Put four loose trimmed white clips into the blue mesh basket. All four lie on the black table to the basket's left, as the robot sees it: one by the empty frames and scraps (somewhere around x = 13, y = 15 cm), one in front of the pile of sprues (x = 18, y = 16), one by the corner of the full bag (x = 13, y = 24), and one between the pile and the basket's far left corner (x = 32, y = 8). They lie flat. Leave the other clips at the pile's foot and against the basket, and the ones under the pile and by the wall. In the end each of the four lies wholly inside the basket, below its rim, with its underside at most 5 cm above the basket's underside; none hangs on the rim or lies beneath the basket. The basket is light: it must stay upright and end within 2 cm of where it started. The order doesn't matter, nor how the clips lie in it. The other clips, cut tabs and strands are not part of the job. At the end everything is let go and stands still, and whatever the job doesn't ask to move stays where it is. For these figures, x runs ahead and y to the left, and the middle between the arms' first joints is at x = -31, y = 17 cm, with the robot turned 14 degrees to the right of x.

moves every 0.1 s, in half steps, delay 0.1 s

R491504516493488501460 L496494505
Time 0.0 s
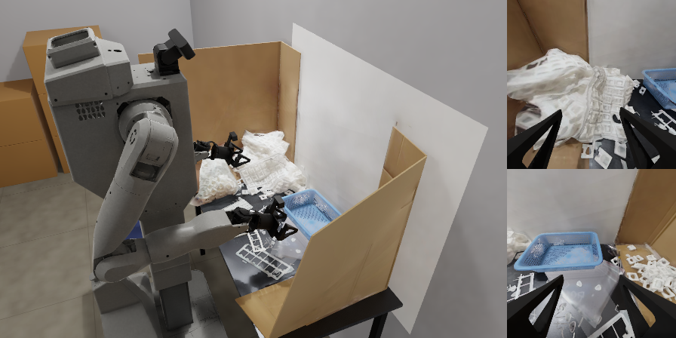C534 R538747527585539536538501408089e390734471 L494744639586536535538501407089e348734573

R479508535487474501460 L492490510
R471512544480462503471 L486482518
R481508525482472501492 L489486511
R482506529478466500500 L487484512
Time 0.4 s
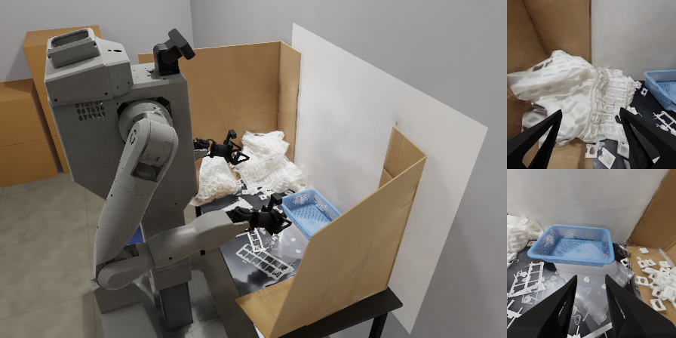C534 R535750533578544546553495415045e395734462 L492742642586536536539501408089e348734574

R473508545476454501500 L481476520
R463512559471442503500 L475466531
R469512550465442501500e625486393 L468456541
R466512551462440502500e643480398 L469454539
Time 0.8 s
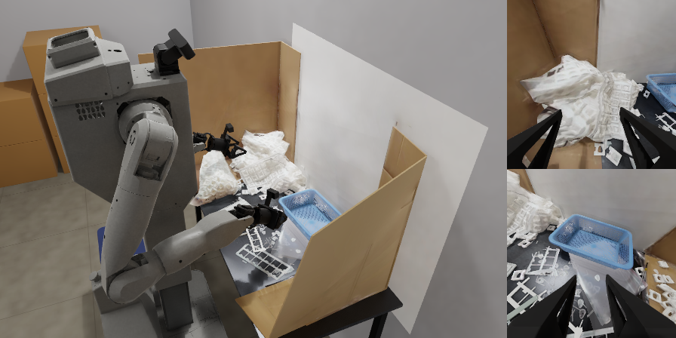C534 R530751541563552558573486433047e407733448 L489736647586536536539500408089e347734577

R461514558462436502500e660476409 L469458535
R461516558461432501500e675472420 L473462530
R465518555459430501500e690466437 L478470523
R467520554456430502500e697464455 L481476520
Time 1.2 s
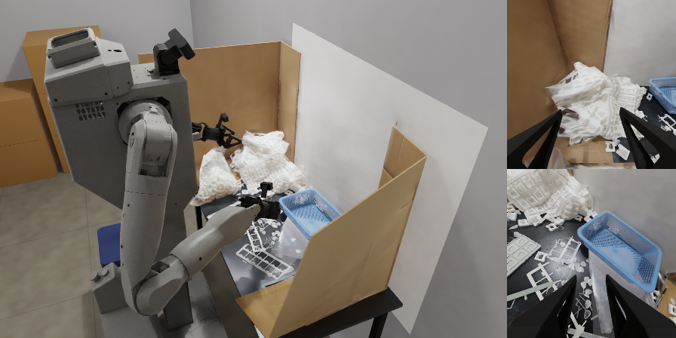C534 R523753552541563566591479463047e427731437 L483728655586536536539500408089e345733581

R470518553456430502500e702460476 L486482514
R467520556454426501500e706460497 L491488507
R463524559452420502500e712456519 L496496500e486494518
R460526561447416502500e719456541 Le486494518
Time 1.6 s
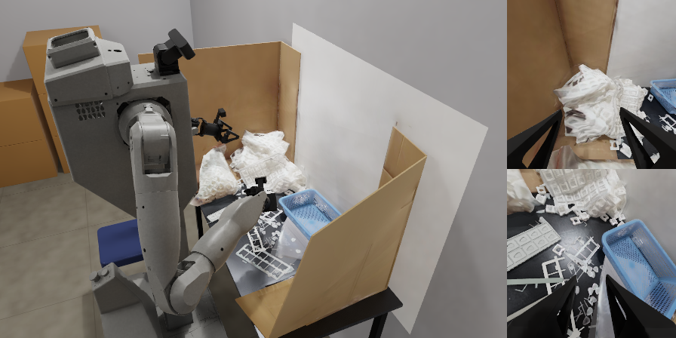C534 R517755560522573565597477494047e449728434 L481724658586535536539500408089e344733583

R459528563444410501500e724454565
R456532566439402501500e727454590 L499502497
R455538568435396502500e728452614 L500502496
R452546571430388502500e726452639 L500502496
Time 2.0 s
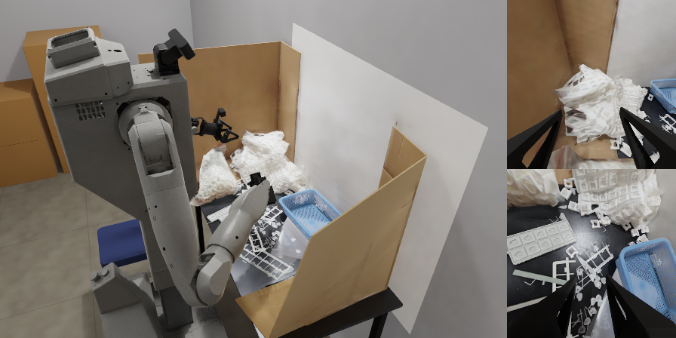C534 R512757568505581559596479521047e465726438 L480724658586536536538501408089e343733585

R454564566428384501500e716452654
R456582560425380500500e703454669
R463590550432394498500e675458655
R472594536439410495500e647464637
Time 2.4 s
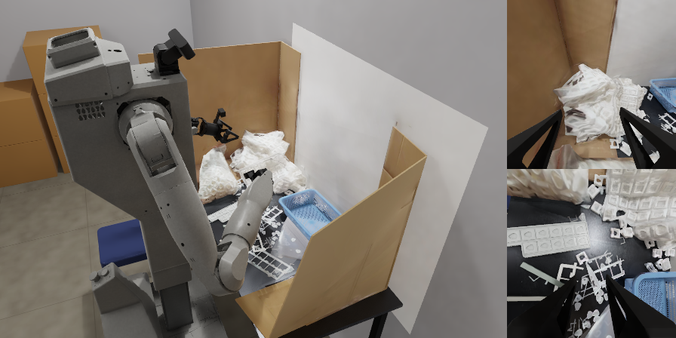C534 R506761575489587547586485548047e479724447 L480725658586536536538501407089e342732585

R487580523447426493500e620466613 Le494496510
R498560510457444493500e595470590 Le494496510
R507540505468460494500e569476565
R514520502481476494500e544482540
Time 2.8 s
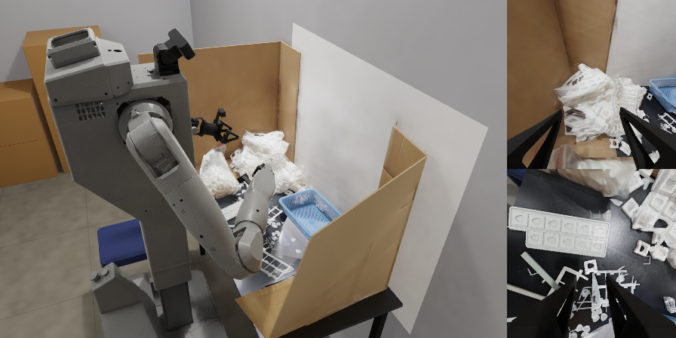C534 R501771579478594525568497573047e491722458 L480725658586536535538500407089e342732586

R516502504495494496500
R509496499
R499506491
R497506492
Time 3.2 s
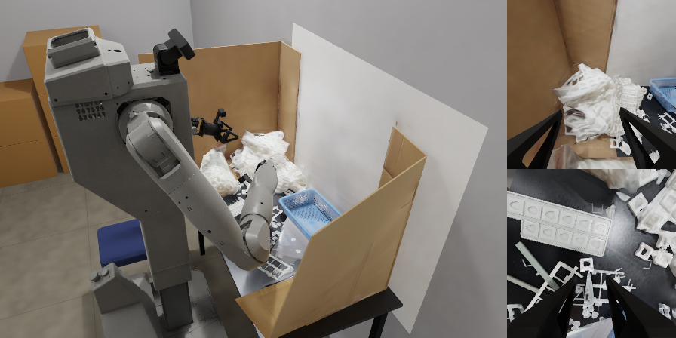C534 R504771581479596519563499578047e496720464 L480725658586536535538500407089e342732587

R496506494
R498506495
R498504495
hold
hold
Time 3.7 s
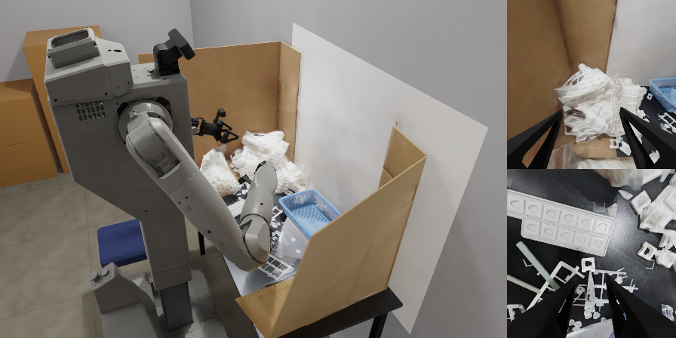C534 R503772580479596518563499578047e496720463 L480725658586536535538500407089e342732587

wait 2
R493508501
R490518503500502500500
R484530502500506500500
R482538501500506500500
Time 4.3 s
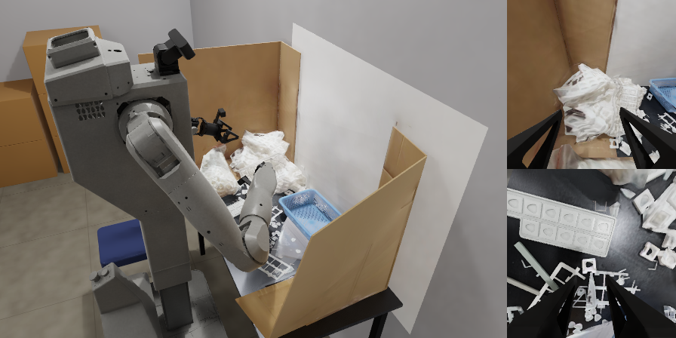C534 R503774579479596519564499577047e495721463 L480725658586536535538500407089e342732587

R485536505
R489532506
R497520507
R500514506
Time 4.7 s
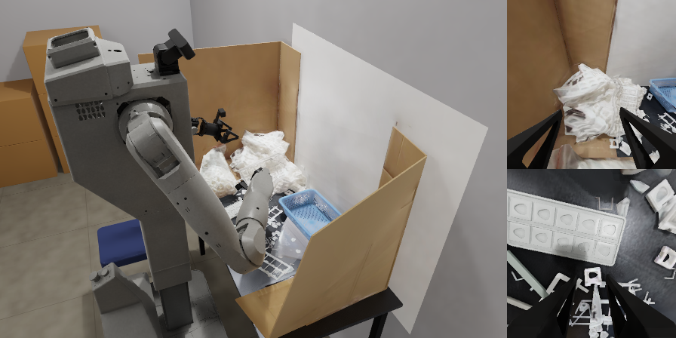C534 R500780580480596519565499576047e492723463 L480725658586536535538500407089e342732587

R498506504500500500470
R499504502500500500470
R501502503500500500482
R501500503500500500491
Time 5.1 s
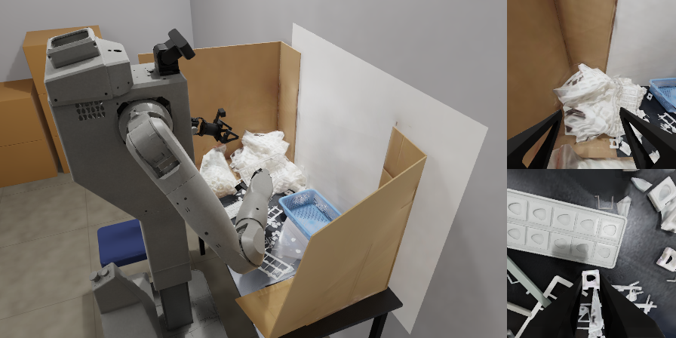C534 R500781580480596519565499576027e492723463 L480725658586536535538500407089e342732587

R501500503500500500491
R501500503500500500491
R503490499
R505482498
R511460494
R513442490
R522440489
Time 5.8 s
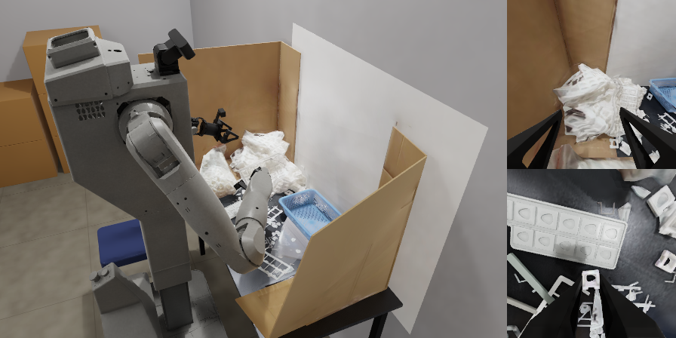C534 R498780580479596518565500576027e492723463 L480725658586536535538500407089e342732587

R523450492
R513474494
R506488496
R503494499
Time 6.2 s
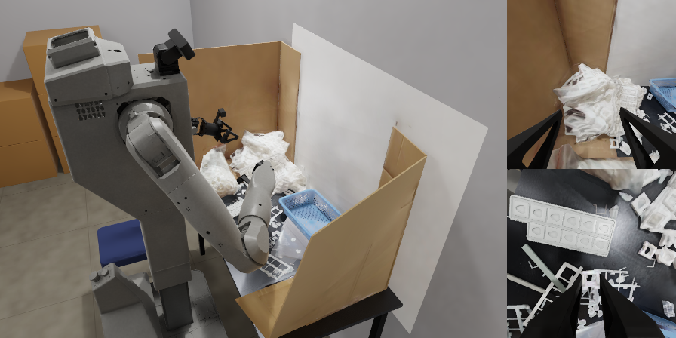C534 R502771579480596519565498576027e495720461 L480725658586536535538500407089e342732587

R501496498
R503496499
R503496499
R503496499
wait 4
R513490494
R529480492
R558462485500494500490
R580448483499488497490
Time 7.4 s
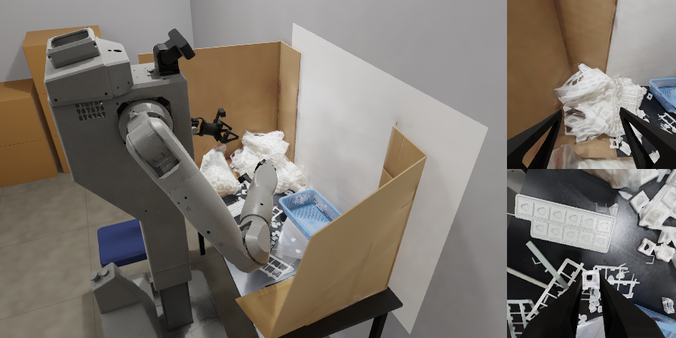C534 R503769577479596518565500576027e496719461 L480725658586536535538500407089e342732587

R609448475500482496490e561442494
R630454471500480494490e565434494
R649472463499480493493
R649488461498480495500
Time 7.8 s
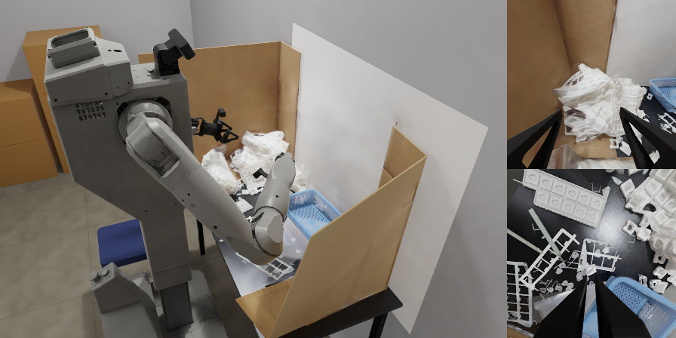C534 R524758573477596516553499585014e507709460 L480725658586536535538500407089e342732587

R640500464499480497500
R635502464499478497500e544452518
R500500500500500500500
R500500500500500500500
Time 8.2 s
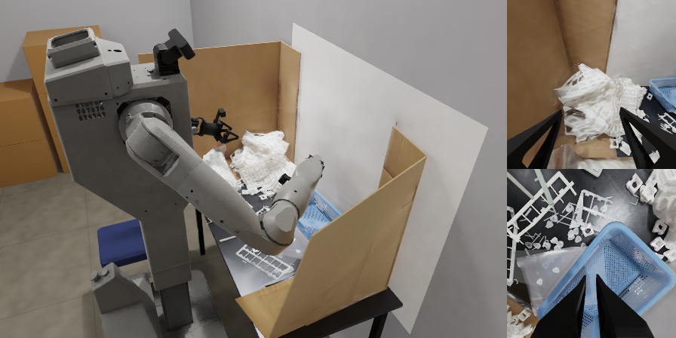C534 R548758566478597511543499590016e514702461 L480725658586536535538500407089e342732587

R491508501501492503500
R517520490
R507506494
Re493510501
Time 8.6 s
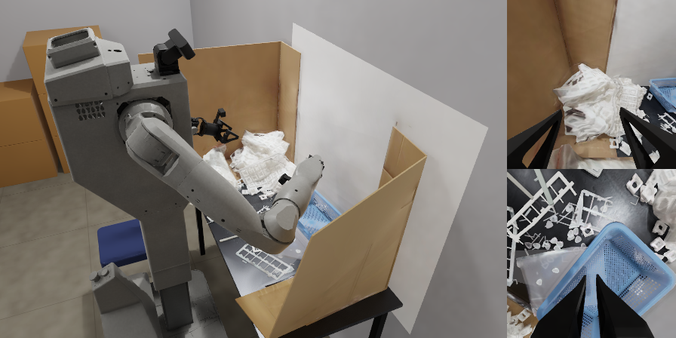C534 R547759566477597511541499591016e515701461 L480725658586536535538500407089e342732587

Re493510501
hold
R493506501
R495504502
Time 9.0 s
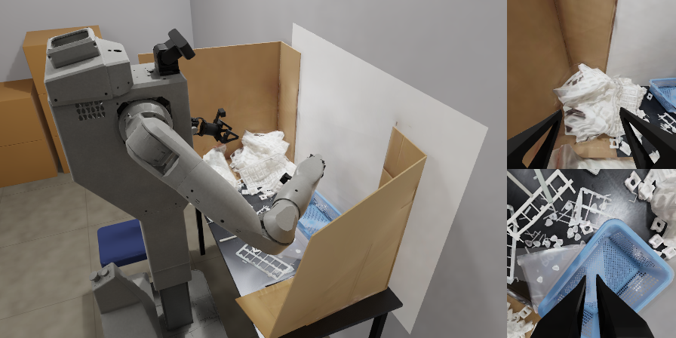C534 R548758566477597512542499591016e514701461 L480725658586536535538500407089e342732587

hold
hold
hold
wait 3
R484500502499492491531
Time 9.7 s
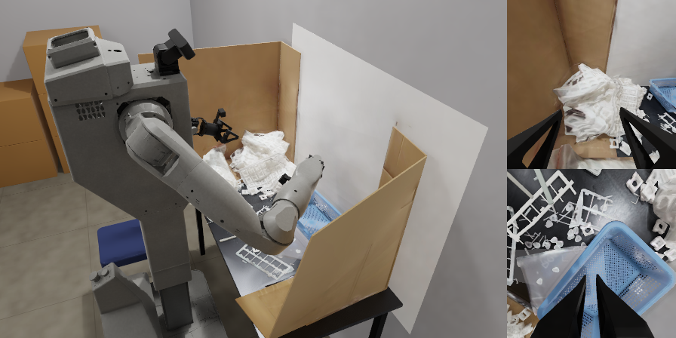C534 R547759566477597511541499591016e514701461 L480725658586536535538500407089e342732587

R465500505499484482531
R438500509495472470519
R425504510493464463500e509482484
R420502511493462458500e511480489
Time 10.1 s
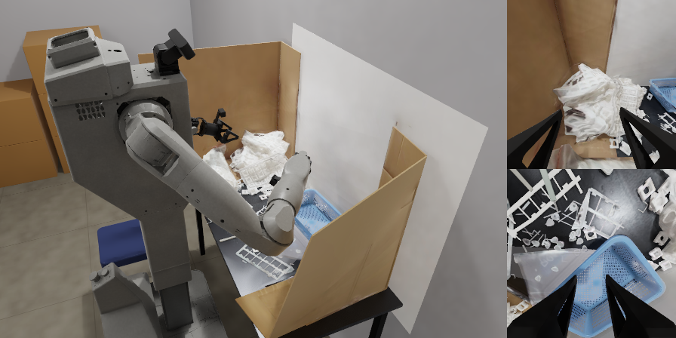C534 R539759567492599506527496596046e514701460 L480725658586536535538500407089e342732587

R430492513494462457500
R442492515497462455500
R437508518496462457500
R459546511495472470500
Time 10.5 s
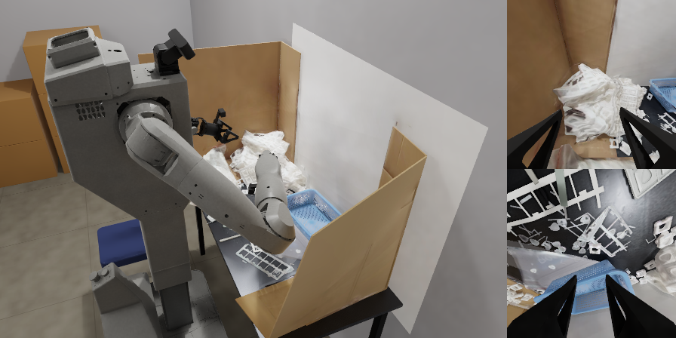C534 R526761569522597503499497600046e514700460 L480725658586536535538500407089e342732587

R485570511496482483500e497512518
R515566506499494493500e497508512
R522550498
R517520500
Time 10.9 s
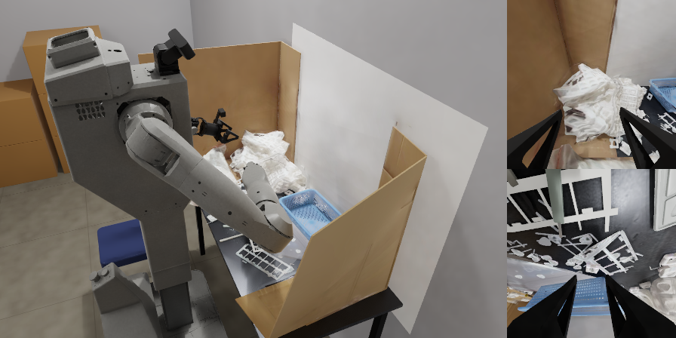C534 R521773571532595504488500599046e513703462 L480725658586536535538500407089e342732586

R509506499
hold
hold
R504508506501500498500
R508516507502500496500
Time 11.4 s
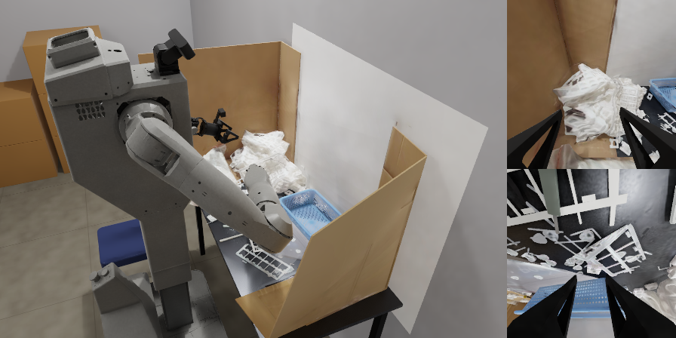C534 R523774571532595503488500599046e513703463 L480725658586536535538500407089e342732586

R511524511502498494500
R513530505502498494500
R508532501
R505528498
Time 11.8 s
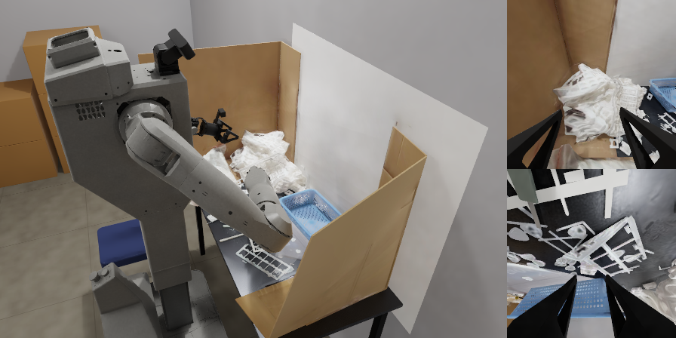C534 R526778573536593506487499599046e513704464 L480725658586536535538500407089e342732586

R505520498
R503516497e489514500
R501510498498502499471e489512500
R495510496499502502471
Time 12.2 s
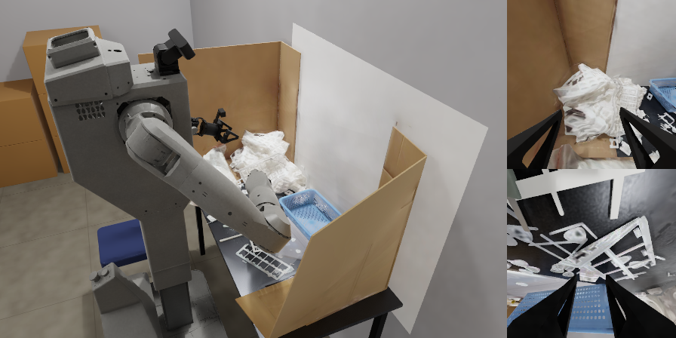C534 R527781573536593506487499599040e512705464 L480725658586536535538500407089e342732586

R496504498500500500483
R500502496498500499491
R499502497499500502491
R500502496500502500491
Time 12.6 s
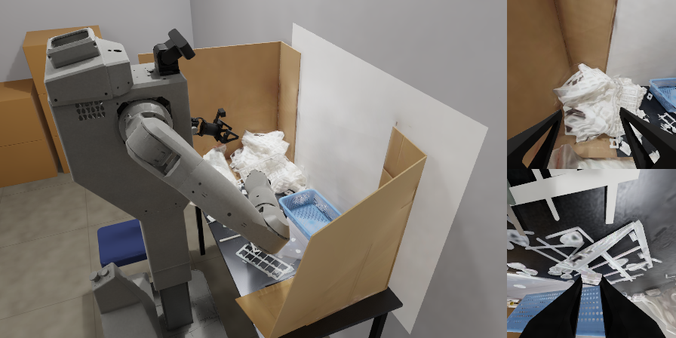C534 R527781574536593507487498599027e511706465 L480725658586536535538500407089e342732586

R496494494
R493484497
R484462496
R482444497
R483444500
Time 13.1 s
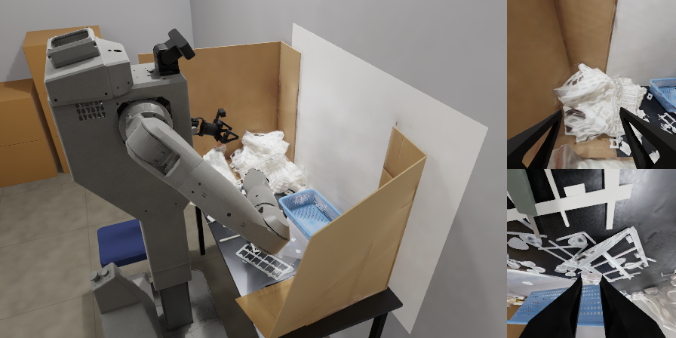C534 R524778573536593505487499599027e511706464 L480725658586536535538500407089e342732586

R491452501
R500474500
R503490499
R503496499
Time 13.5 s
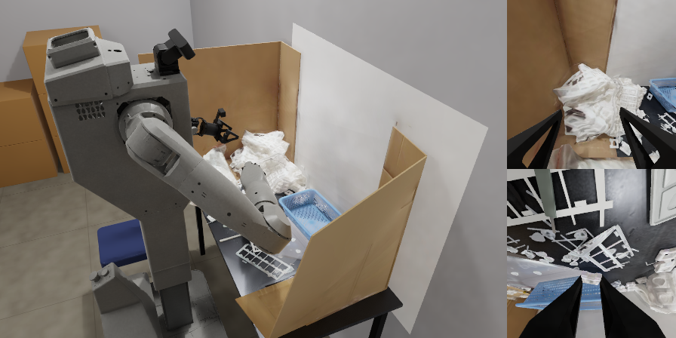C534 R521771573536593506487499599027e512704463 L480725658586536535538500407089e342732586

R503496499
R504496500
R504498500
hold
hold
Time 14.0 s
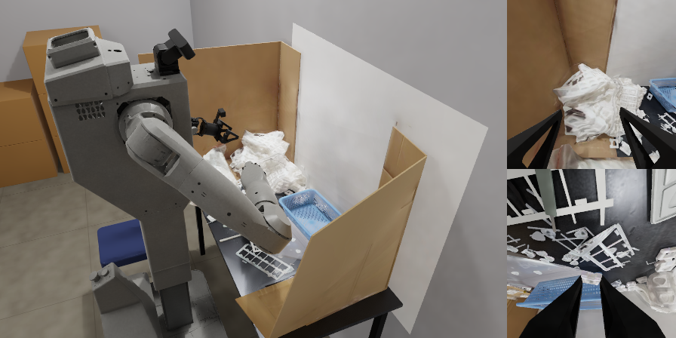C534 R522771572536593506487499599027e513704463 L480725658586536535538500407089e342732586

hold
R500480500
R500464500
R522440498500500504490
R543428494501502509490
R592448481500504517490
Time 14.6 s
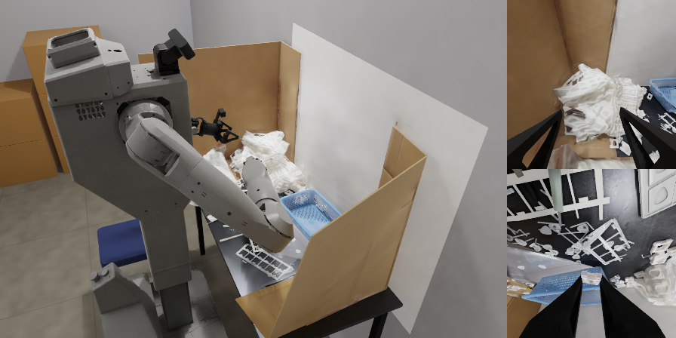C534 R521765572534594506487498599027e514702462 L480725658586536535538500407089e342732586

R622476472498508527490
R641498462496510531490
R643502461494512532490
R626524471496510531490
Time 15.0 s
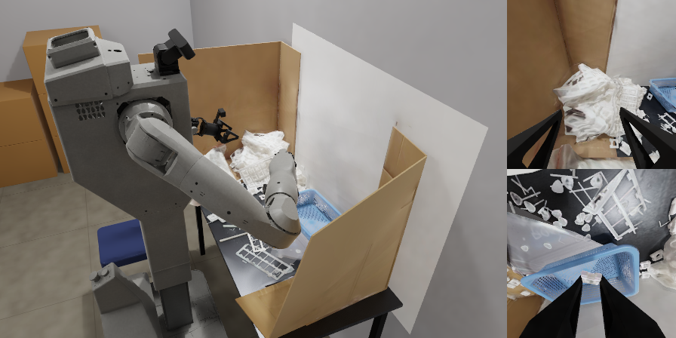C534 R541758568516599503492498600027e518694459 L480725658586536535538500407089e342732586

R615548478497510529490
R561574492499504519490
R516592502499500508490
R486580507
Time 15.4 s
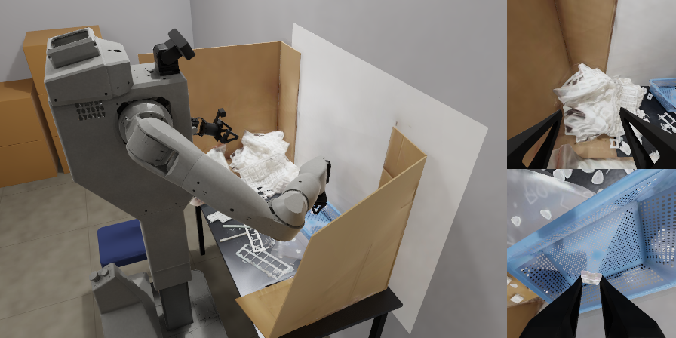C534 R566766562499600501499499600027e521692465 L480725658586536535538500407089e342732586

R481566503
R491534501499500502521
R497514501500500500521
R498502504500498500516
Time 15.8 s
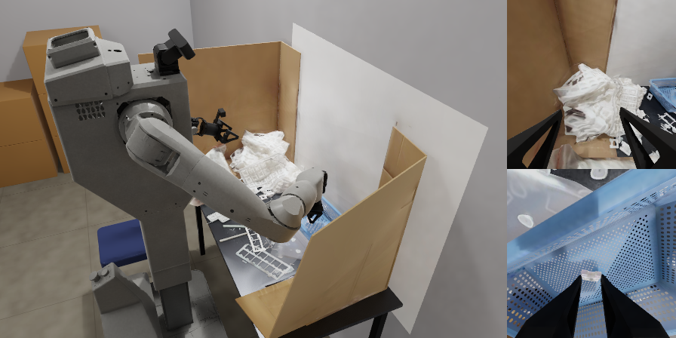C534 R563777563496600500498499600038e519697467 L480725658586536535538500407089e342732586

hold
hold
hold
hold
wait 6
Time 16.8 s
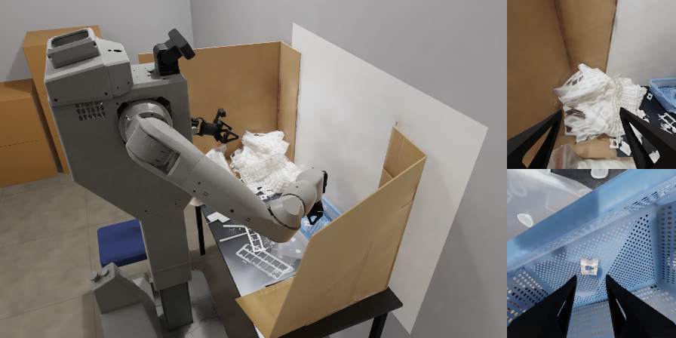C534 R563777563496600500498500600046e519696467 L480725658586536535538500407089e342732586

R500484500
R501468498
R499436502
R501410503502498501500
R475412529500490504500
R449424557500482506500
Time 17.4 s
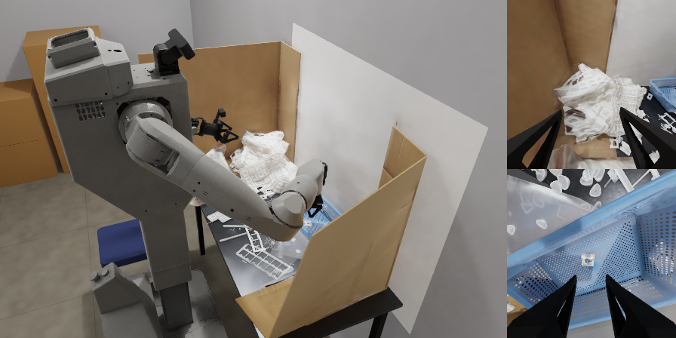C534 R561765564495600500496500600046e521694467 L480725658586536535538500407089e342732586

R418458585499478508500
R397484605500474511500
R391502603499474513500
R393502599497476512500
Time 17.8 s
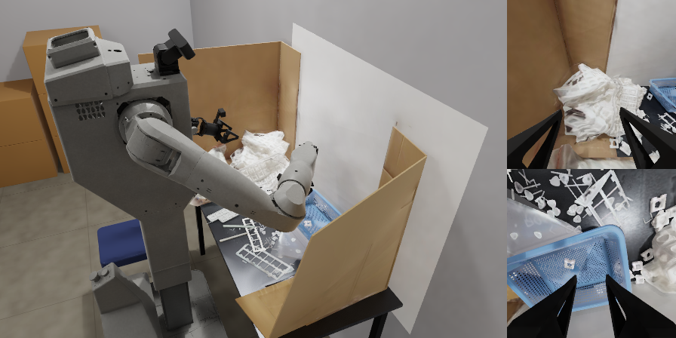C534 R548757579490599498482500598046e523692476 L480725658586536535538500407089e342732586

R400500598498478510500e507496589
R401502600498476510500e509488594
R410516595499480508500
R420524597501484507500
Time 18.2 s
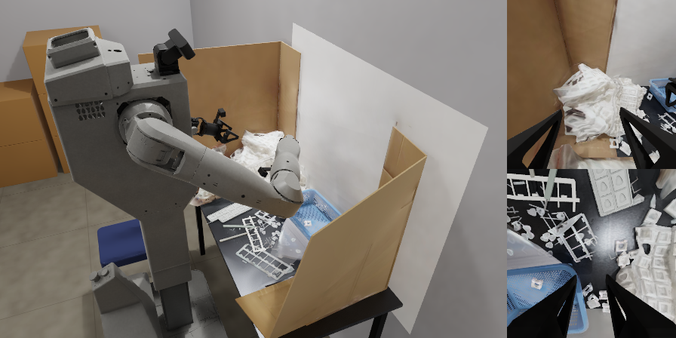C534 R527760596483598493467501594046e523694492 L480725658586536535538500407089e342732586

R431550569500490504500
R441568543e482514551
R458566513e488510523
R488548497
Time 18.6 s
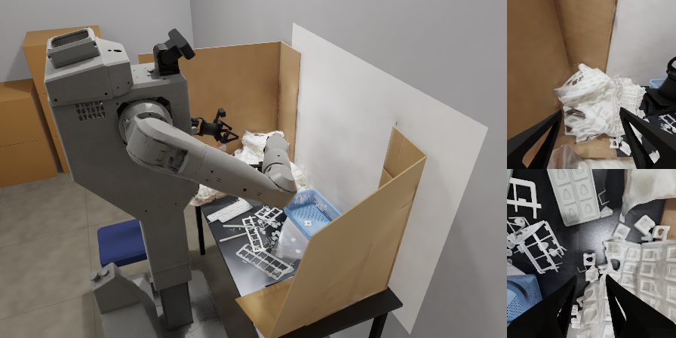C534 R514769609481598494460498592046e520697506 L480725658586536535538500407089e342732586

R504516500
R504504502
hold
hold
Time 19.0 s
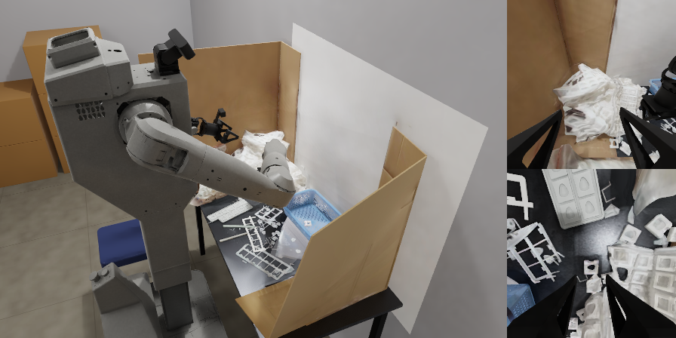C534 R514774608481598492461500592046e519698507 L480725658586536535538500407089e342732586

hold
R500508500
R500516500
R496526498500498500500
R493536497
R491536496
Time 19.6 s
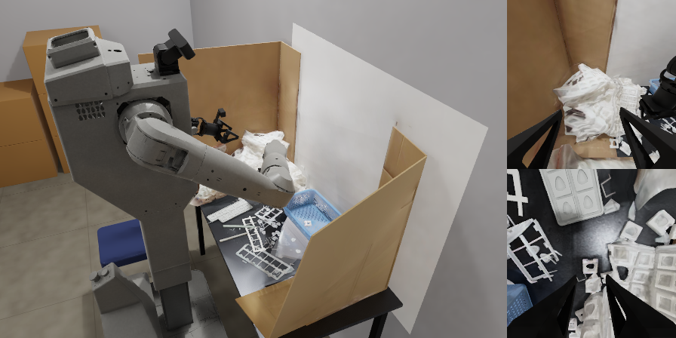C534 R515776609482598494461499592046e518699507 L480725658586536535538500407089e342732586

R489532495
R491522496
R494514498
R496508498500498500471e489514500
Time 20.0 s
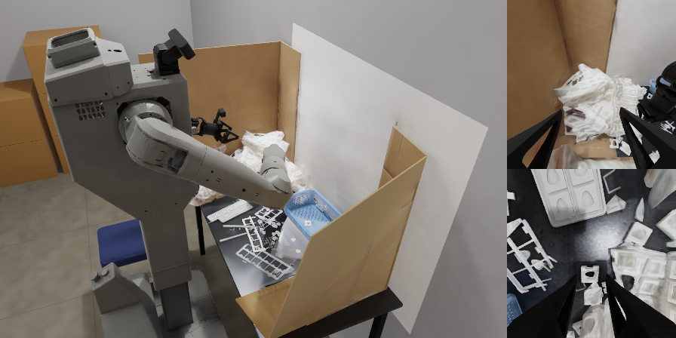C534 R514780609481598493461499592046e517701507 L480725658586536535538500407089e342732586

R497506497500498500471e490512498
R493508497499500502483
R495504496497500501492
R497504497497500501492
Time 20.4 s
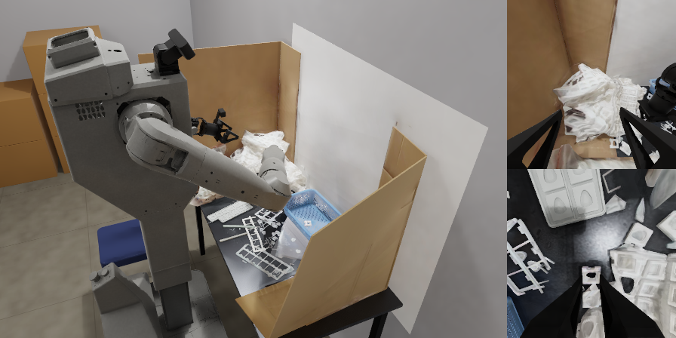C534 R513781609481598494460498592026e516702507 L480725658586536535538500407089e342732586

R499502497498500499492
R500492500
R502482501
R508460501
